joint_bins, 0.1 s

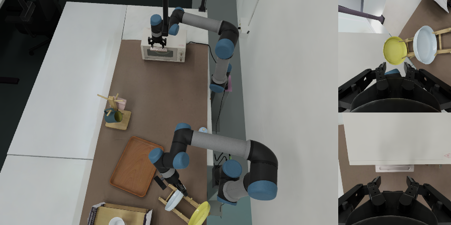R joints -198 -86 88 -94 -95 73, 540 -481 240, 0 -9 -100, -100 2 0, 69. L joints -190 -98 100 -54 -70 -60, 300 593 334, -52 44 -73, 48 -56 -67, 49. Camera 365 797 1663, 3 -45 -89, -100 -7 1

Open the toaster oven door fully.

128 128 128 128 128 128 207 129 129 128 128 128 127 128
